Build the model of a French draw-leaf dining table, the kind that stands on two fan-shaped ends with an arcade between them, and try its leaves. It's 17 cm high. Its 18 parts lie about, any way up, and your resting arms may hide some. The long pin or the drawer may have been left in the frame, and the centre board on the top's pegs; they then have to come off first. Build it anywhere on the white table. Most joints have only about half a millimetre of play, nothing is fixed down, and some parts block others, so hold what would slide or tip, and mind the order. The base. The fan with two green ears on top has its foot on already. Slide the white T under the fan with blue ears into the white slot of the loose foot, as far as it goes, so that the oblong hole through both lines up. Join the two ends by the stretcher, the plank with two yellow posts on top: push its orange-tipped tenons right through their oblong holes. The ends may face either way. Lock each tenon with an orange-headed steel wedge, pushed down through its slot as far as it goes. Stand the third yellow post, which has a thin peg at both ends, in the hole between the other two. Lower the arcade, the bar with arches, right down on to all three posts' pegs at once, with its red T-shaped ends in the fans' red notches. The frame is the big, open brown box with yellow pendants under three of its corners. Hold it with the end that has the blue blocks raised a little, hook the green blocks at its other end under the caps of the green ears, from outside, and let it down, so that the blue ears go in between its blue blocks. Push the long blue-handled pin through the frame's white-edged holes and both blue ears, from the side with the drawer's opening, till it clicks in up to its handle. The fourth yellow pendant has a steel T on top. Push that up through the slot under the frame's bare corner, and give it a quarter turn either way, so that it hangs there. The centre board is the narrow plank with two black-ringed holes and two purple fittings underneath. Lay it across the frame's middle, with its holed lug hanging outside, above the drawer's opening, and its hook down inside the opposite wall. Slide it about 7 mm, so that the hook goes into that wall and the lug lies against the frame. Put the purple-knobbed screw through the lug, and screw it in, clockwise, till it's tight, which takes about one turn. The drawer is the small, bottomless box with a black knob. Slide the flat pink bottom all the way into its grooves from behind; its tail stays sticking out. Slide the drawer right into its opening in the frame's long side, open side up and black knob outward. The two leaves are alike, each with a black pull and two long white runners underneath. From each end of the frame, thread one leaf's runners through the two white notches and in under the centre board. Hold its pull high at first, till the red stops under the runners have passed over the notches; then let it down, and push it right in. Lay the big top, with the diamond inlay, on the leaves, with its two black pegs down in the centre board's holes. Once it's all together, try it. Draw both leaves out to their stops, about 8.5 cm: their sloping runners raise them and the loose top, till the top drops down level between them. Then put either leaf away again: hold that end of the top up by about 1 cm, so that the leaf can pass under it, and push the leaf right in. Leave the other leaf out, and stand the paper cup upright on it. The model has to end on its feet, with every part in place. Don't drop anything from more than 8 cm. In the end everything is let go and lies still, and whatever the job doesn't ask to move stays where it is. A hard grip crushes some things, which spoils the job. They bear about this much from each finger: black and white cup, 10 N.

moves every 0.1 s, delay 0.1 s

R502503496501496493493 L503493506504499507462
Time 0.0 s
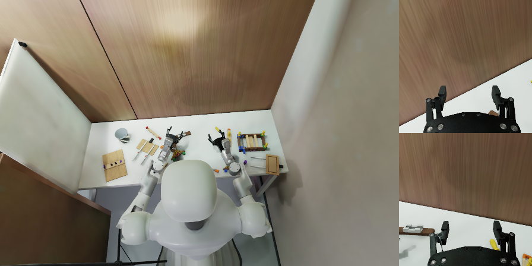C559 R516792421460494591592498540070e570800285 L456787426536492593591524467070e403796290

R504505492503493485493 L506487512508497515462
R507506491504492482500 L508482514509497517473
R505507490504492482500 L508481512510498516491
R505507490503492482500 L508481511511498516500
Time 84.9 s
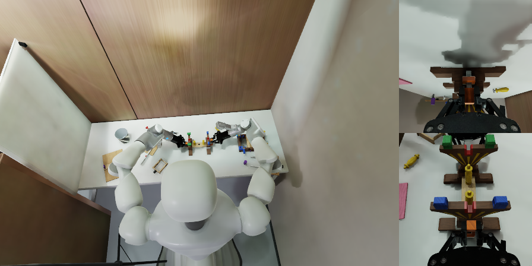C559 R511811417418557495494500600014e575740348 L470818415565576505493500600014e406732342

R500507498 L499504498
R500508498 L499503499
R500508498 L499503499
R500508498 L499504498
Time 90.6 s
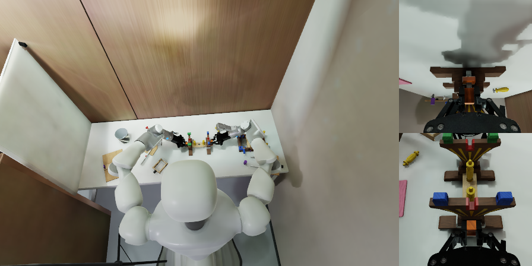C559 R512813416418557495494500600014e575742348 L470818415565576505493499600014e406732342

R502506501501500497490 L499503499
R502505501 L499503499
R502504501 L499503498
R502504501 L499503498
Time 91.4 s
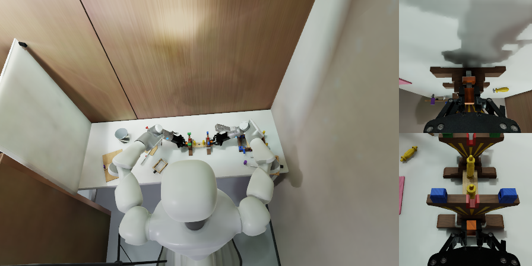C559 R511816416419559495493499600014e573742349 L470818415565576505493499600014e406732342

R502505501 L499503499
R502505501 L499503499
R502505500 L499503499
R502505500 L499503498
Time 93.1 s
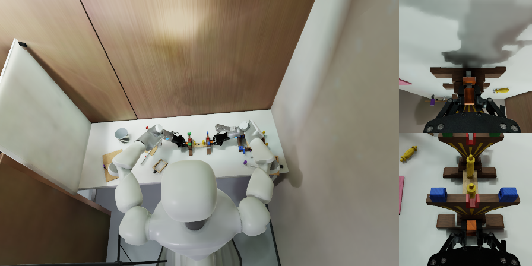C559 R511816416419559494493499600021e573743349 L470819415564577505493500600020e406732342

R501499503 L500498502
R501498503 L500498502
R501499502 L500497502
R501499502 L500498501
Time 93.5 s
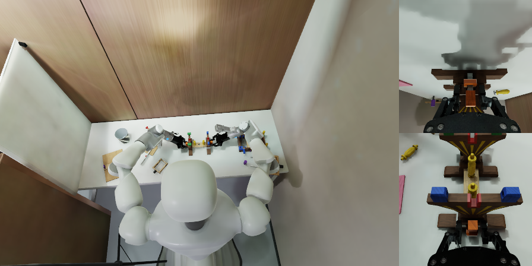C559 R511817416420559494492500600029e573743349 L470819414564577504493500600029e406732342

R503498502 L499496501
R504496501 L497495501
R516488501 L488484500
R527481501 L479475500
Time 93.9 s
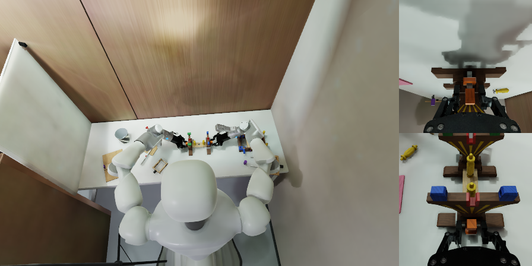C559 R513815416420559494493500600029e574742349 L469817414564576504493500600029e405731342

R520486503 L484481502
R506494502 L494494501
hold
hold
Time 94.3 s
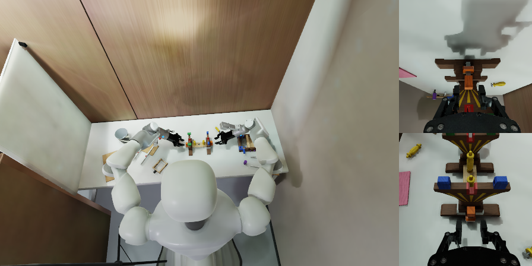C559 R519812416420559495493500600029e577740348 L465812414565576505493499600029e401728340

hold
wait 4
R495486497503496500495 L496500503500494500500
R491472494506491499495 L492501505500489500500
R490467493508489498500 L490500505500488499500
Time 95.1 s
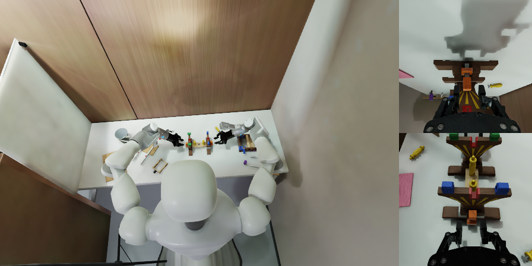C559 R517808416420559493489497599027e578738348 L463812415564577508487500599029e400727340

R490469491508488498500 L491500505501487499500
R490469491508488498500 L490500506501485499500
R491473492507490498500 L492499505500488499500
R490473491508488497500 L491499506501487500500
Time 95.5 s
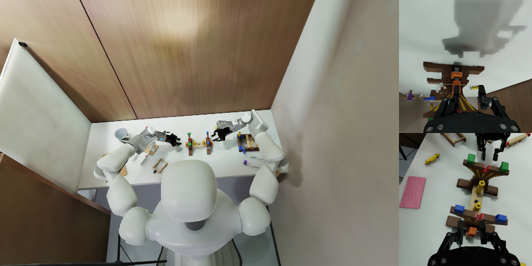C559 R513795412423562487473485595025e579729347 L459813417561576521468499595029e393726336

R489472489509486497500 L490499508501483500500
R491479493507490498500 L493499503500489499500
R490482492507489498500 L492499504501488499500e487505492
R487481488509485497500 L488500509501482499500
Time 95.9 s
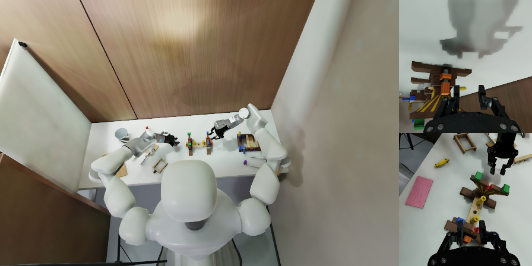C559 R510785409427566482457476587025e579722347 L454813420555576534450498586029e388725332

R483482488511484497500 L487502506500481498500
R484488488512484497500 L487502506501482499500
R484494487511484497500 L487502506501481499500
R484497487511483497500 L487502506500481499500
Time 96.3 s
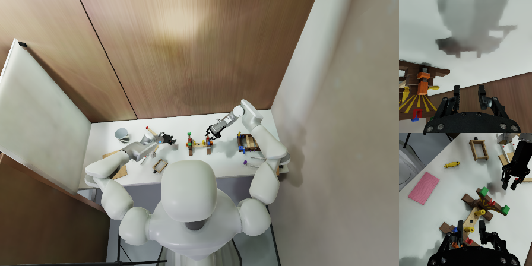C559 R504779404434571477438465570025e577716347 L448813424544575550428497569029e383727329

R484500488511483497500e487485502 L487503506500481499500
R484501488511484497500e487484501 L487503507500481499500
R486503488511484496500 L487504506500481499500
R486503488511484497500 L487503506501481499500
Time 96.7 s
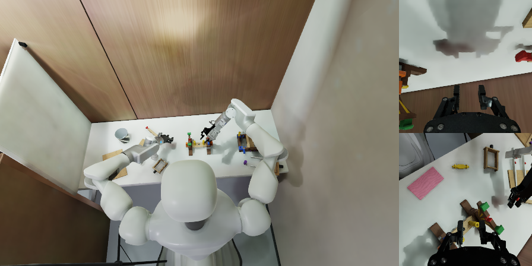C559 R498779398442577475423457547025e572711347 L441813427528574561411497545029e382730327

R485503488511484497500 L487502506501481499500
R484502487511484497500 L487503506500481499500
R484501487511483497500 L489503507501481499500
R484501487511483497500 L489503507501481499500
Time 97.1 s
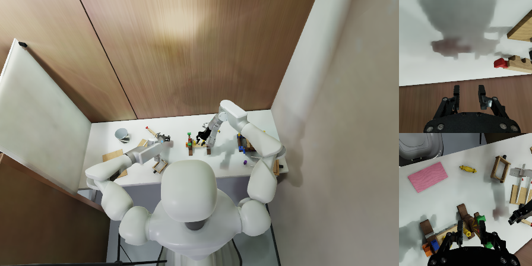C559 R492780393450583476413454520025e569708347 L434814430510573568402497517029e382733328

R484501488511484497500 L487503507500481499500
R484501488511484497500 L487503508500481500500
R484501488511484498500 L487503508501481500500
R484502487511483498500e498506503 L488503508501481499500e514514508
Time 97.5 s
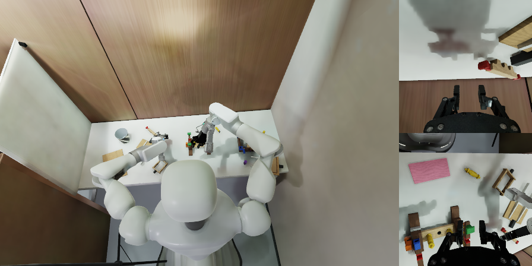C559 R486780389459589479410456492025e567706347 L428815433490572568401498489029e386736331

R484502487511483497500e498508504 L487503507501480499500e515515509
R484503487510484497500 L488504507501480499500
R484505487510484498500 L488504507500481499500
R483507486510483498500 L487504507500481499500
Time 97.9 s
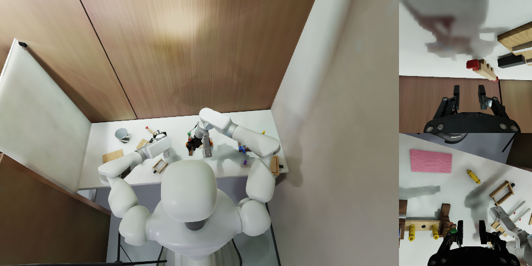C559 R480781384466593486414463464025e565708348 L421815435471571564408499461029e393740335

R484514486511483497500 L486503507501480499500
R483519486511483497500 L487504507501480499500
R483526486510484498500 L489504506500484500500
R484530486510484498500 L492503504500487500500
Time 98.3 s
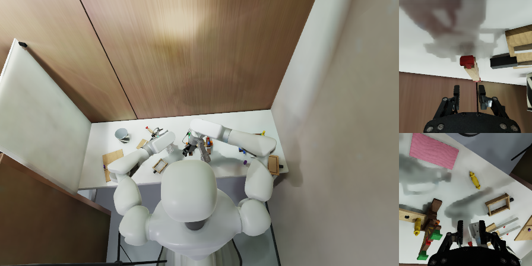C559 R474787379472596494425475439025e563712350 L415816438455571555422500437029e401743339

R490521490505490499500 L496503501500492499500e513496506
R490521490504492499500 L497503501500494499500e512494505
R489528492508489498500 L493498504501493501500
R488529488506489498500 L495499504501493500500
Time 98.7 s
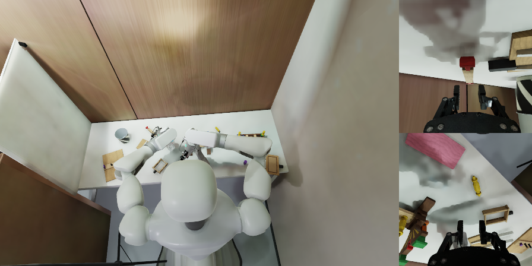C559 R470796376474597501436484425025e561719352 L412817439449571549431500428029e407743342

R489528490505491499500 L499501501500496500500
R490527492505491499500e490507503 L500502499
R492525490504492499500e489501502 L501502499
R497515496504495498500 L501502499e503493502
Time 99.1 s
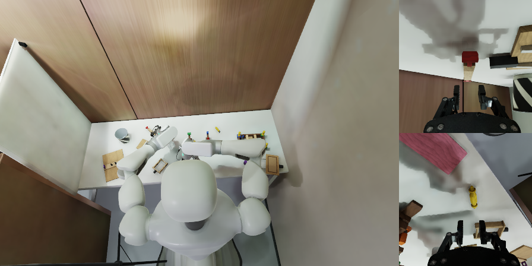C559 R466807372475597505446491416025e557725354 L411816440447571547434500425029e410743343

R497513497503496499500 L502503498e503491502
R495514497503496499500 L500498501
R496514495502496499500e492497501
R497510496501496500500e492493500
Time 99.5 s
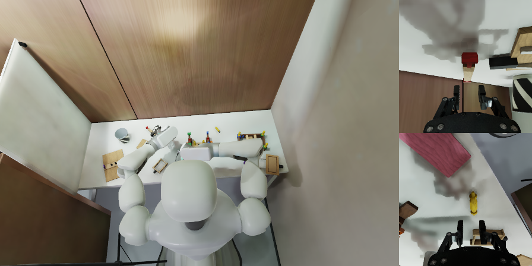C559 R465813371476597508451495413025e555726354 L411817440447571547434500425029e411742343

R499507499502497499500
R498508499502498499500
R498508498502498499500 Le503491502
R498509497502497499500 Le503490502
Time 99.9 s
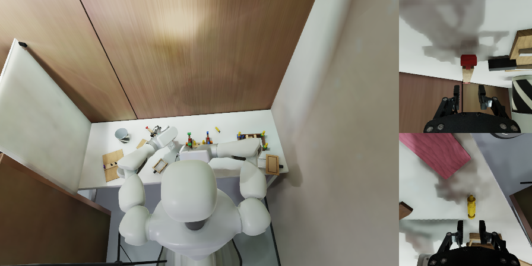C559 R464816371476597510455498411025e553725354 L412817439447571546434500424029e411741343

R498507498 L499497502
R499504498e496495500
R499502499e497494500
hold
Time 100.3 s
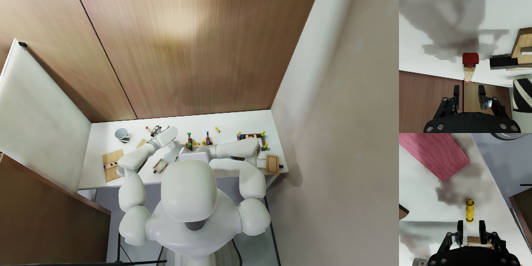C559 R464818370476597510457499410025e552725354 L412817440447571547434500425029e411739344

hold
hold
hold
hold
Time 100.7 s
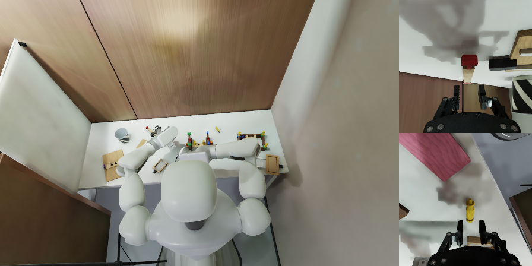C559 R463817370476597511457499410025e551725354 L412817439447571546434500425029e412739344

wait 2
R498512502 L494508506
R496523503 L488517512
R496524501 L487520509
R496518501 L490517506
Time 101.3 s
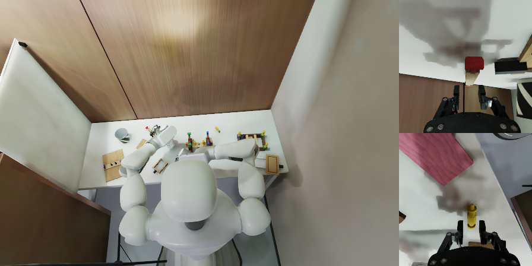C559 R462823371476597511457500410025e550727354 L409820443447571547434501425029e414742344

R498511501 L494511503
R499507499 L497507500
R499503500500500501475 L499504499500500500471
R499501499500500501475 L500503499500500500471
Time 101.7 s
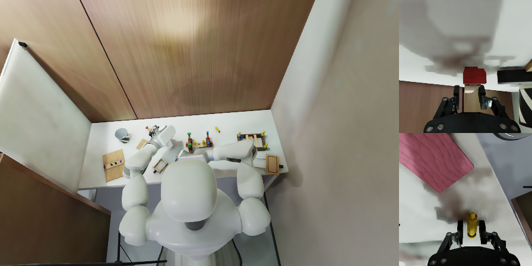C559 R461827371476597511456499410020e548730354 L406823445447571547434501424024e417745344

R501500499499500500486 L500503498499500500482
R501500500499500500486 L499503498499500500487
R500500500500500500486 L500503498499500500487
L500503498500500500487
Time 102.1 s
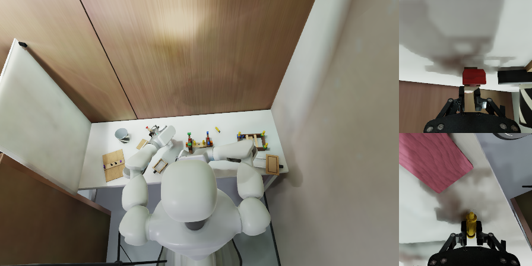C559 R461827371476597510456499410014e548730354 L406823445447570547435501424014e417745344

R500497500 L500500499
R500494500 L500497499
R500477500 L500480499
R500463501 L500463500
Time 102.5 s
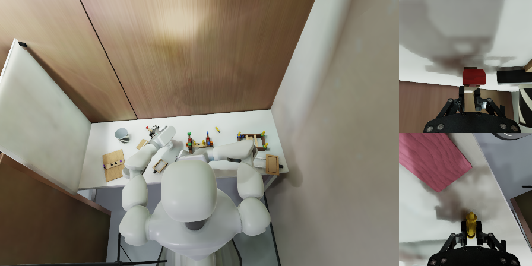C559 R461827371476597510457499410014e548730354 L406823444447570547434501425014e417745344

R499473503 L499469504
R499491503 L500487503
L500497501
L498497501
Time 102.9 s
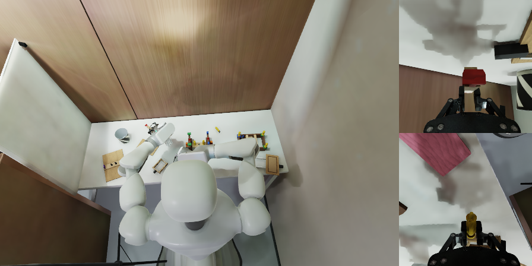C559 R461818371476596510456499410014e550725354 L407815444447571547434501425014e413739344

L498497501
L498497501
L500497501
hold
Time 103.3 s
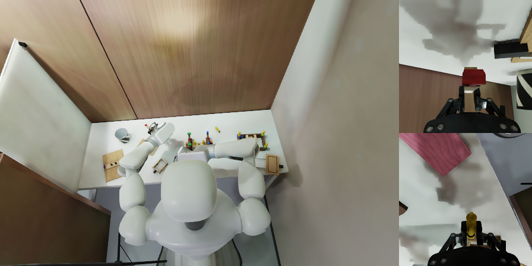C559 R461818371476596511456499410014e550725354 L407814444447571547434501425014e413739344

hold
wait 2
R502487495493502505490
R504475491487503510490
R505469494486504512490
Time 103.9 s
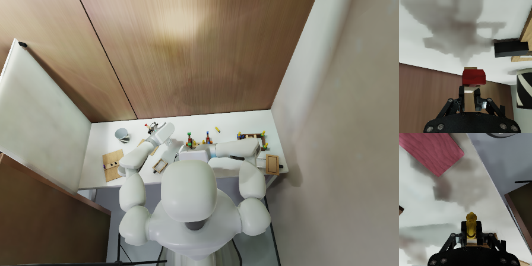C559 R462814369472596504456490411014e553724354 L407814444447571547434501424014e413739344

R505469492485503512490
R505469492485503513490e525491493
R505470493485504513490e523490492
R507474495486504511490
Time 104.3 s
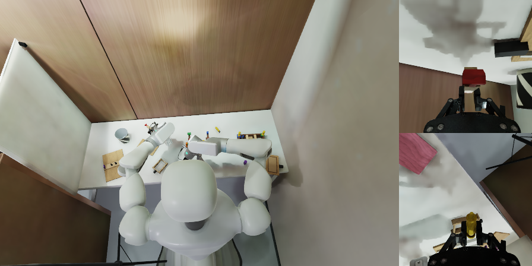C559 R463801365455588483457462418014e565723352 L407814444447571547434501424014e413739344

R506477496485505511490
R505478495485505512490
R505478495485505512490
R506479496485505512490e515500493
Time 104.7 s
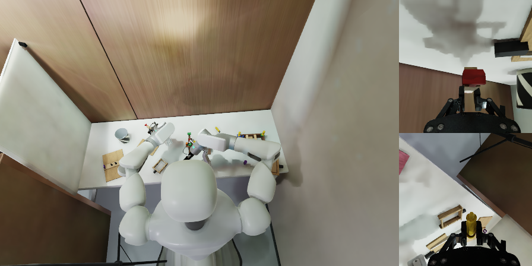C559 R465792363442576470459442430014e572724350 L407814444447571547434501424014e413739344

R505481497485505512490e513498494
R507486500486505511490
R506489501485506512490
R506492501484506512490
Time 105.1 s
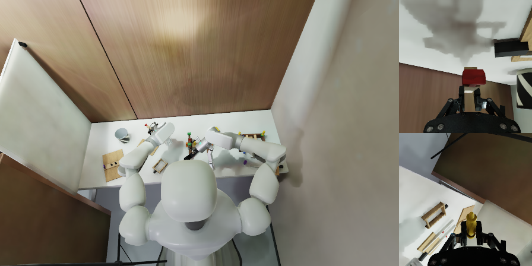C559 R467783361427554458468419450014e578726347 L407814444447571547434501424014e413739344

R506491501485506512490e508509496
R506492502485506511490e507507496
R507495504485506510490
R506498505485507511490
